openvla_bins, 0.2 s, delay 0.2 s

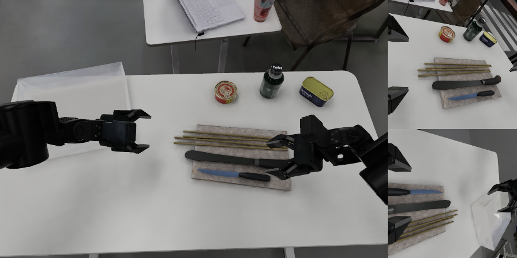R 193 75 780, -76 20 61, 14 -87 47, 69. L -128 7 813, 65 3 76, -6 100 2, 69. Camera 873, 0 -47 -88

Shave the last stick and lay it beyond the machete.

done
